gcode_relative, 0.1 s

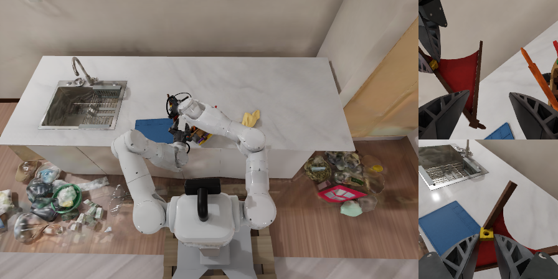R 607 177 311, 60 47 -65, 73 -66 19, 16. L 552 134 229, 99 -4 -10, -10 -75 -65, 49. Camera -182 -29 1351, 48 1 -88, -2 -100 -2

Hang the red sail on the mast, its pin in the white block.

T1 G91 G1 X-4.0 Y-15.2 Z-5.7 A3.2 B-1.4 C1.0 S0.0
T2 G91 G1 X-6.5 Y-2.9 Z-4.7 A-3.6 B1.6 C0.0 S49.6
